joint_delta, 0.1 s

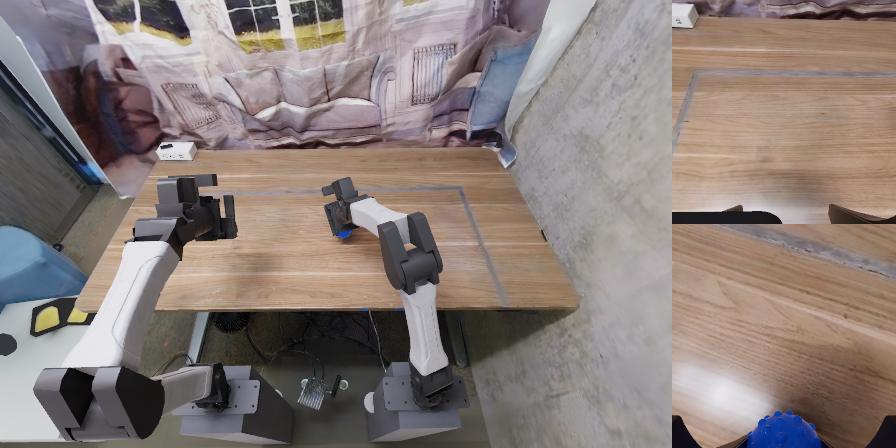R joints 21 126 94 -23 0 0, 484 -67 18, 53 20 -82, 36 -93 0, 47. L joints 1 72 70 -40 1 -1, 337 249 224, 75 -1 -66, 1 -100 3, 74. Camera -113 -40 814, 62 -1 -79, -2 -100 -1

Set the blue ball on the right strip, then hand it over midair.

R499489510482500499455
